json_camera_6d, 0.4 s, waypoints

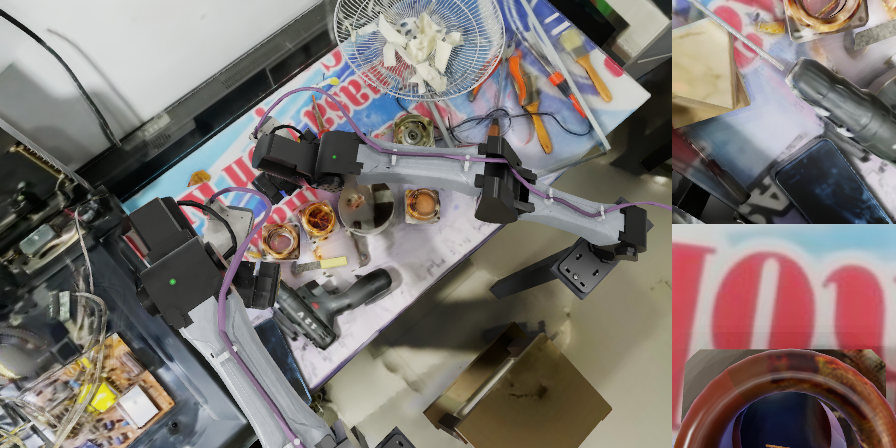R -103 -114 987, -42 -16 89, 68 -71 19, 93. L -153 76 758, 3 6 100, 99 15 -4, 93. Camera 958, 1 -26 -97
{"right": {"position": [-0.103, -0.114, 0.987], "rotation": [-0.604, -0.685, -0.407, 0.680, -0.709, 0.185], "gripper": 0.093}, "left": {"position": [-0.153, 0.076, 0.758], "rotation": [0.147, -0.987, 0.059, 0.989, 0.145, -0.041], "gripper": 0.093}}

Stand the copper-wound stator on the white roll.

{"right": {"position": [-0.070, -0.123, 0.915], "rotation": [-0.553, -0.723, -0.413, 0.733, -0.658, 0.170], "gripper": 0.093}, "left": {"position": [-0.153, 0.076, 0.758], "rotation": [0.147, -0.987, 0.059, 0.989, 0.145, -0.040], "gripper": 0.093}}
